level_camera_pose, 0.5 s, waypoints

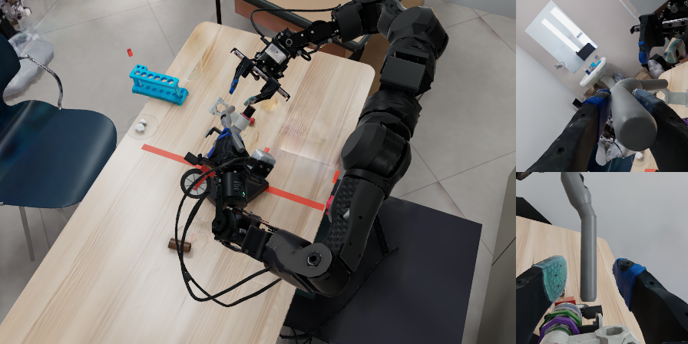R -40 907 806, -56 0 -83, -75 -41 51, 33. L -56 868 675, -5 -16 99, 67 73 15, 14. Camera 1240, 0 83 56, 100 0 0
R490727452444500417425459551033 L486717419495484599567573515014

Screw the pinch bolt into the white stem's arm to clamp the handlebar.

R501749472411511456455480587034 L484721422481484597565572525000
